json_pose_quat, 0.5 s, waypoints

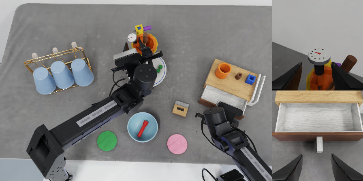R 251 -289 80, 58 -26 -77, -41 -91 0, 41. L 440 39 293, 98 17 -12, 20 -93 31, 42. Camera -2 2 976, 37 3 -93, 2 -100 -2
{"right": {"position": [0.251, -0.289, 0.080], "rotation": [0.072, 0.921, -0.196, 0.330], "gripper": 0.041}, "left": {"position": [0.440, 0.039, 0.293], "rotation": [0.048, 0.725, 0.180, 0.663], "gripper": 0.042}}

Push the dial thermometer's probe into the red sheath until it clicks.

{"right": {"position": [0.239, -0.210, 0.083], "rotation": [0.048, 0.946, -0.205, 0.248], "gripper": 0.042}, "left": {"position": [0.452, 0.037, 0.293], "rotation": [0.053, 0.725, 0.177, 0.663], "gripper": 0.000}}
